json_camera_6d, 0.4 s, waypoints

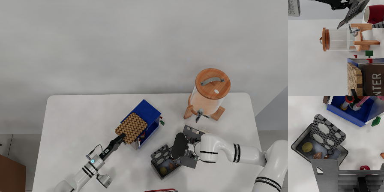R 222 234 1153, 5 18 98, 31 -94 15, 14. L -94 181 1159, 68 -66 32, 1 44 90, 10. Camera 1328, -1 -44 -90
{"right": {"position": [0.222, 0.234, 1.153], "rotation": [-0.948, -0.301, 0.105, 0.315, -0.937, 0.154], "gripper": 0.014}, "left": {"position": [-0.094, 0.181, 1.159], "rotation": [0.737, 0.605, -0.302, 0.008, 0.438, 0.899], "gripper": 0.010}}

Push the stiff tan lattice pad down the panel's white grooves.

{"right": {"position": [0.222, 0.234, 1.153], "rotation": [-0.948, -0.301, 0.105, 0.315, -0.937, 0.154], "gripper": 0.000}, "left": {"position": [-0.085, 0.185, 1.129], "rotation": [0.618, 0.742, -0.259, -0.121, 0.415, 0.902], "gripper": 0.000}}
